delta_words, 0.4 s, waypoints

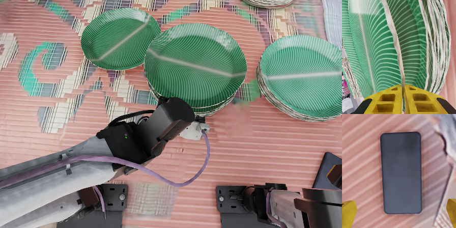R 454 468 -23, 20 93 30, 82 1 -57, 93. L 9 448 192, 31 62 72, -23 78 -58, 2. Camera 557, -2 94 35, 100 2 0

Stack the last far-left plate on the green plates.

R right 0 open 1 L left 1 down 30 near 3 tipnear 1 close 2
